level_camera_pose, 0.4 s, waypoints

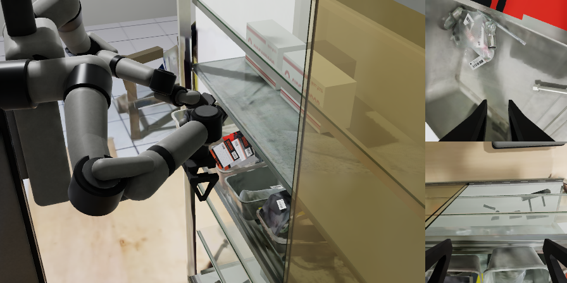R -36 754 1001, 1 100 -3, -30 3 95, 89. L 10 812 1381, 52 82 26, -59 56 -59, 21. Camera 892, 0 53 85, 100 0 0
R491689500501600497470503595089 L503703595552582526441556441021

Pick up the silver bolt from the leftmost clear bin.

L506709599549584523460545420037
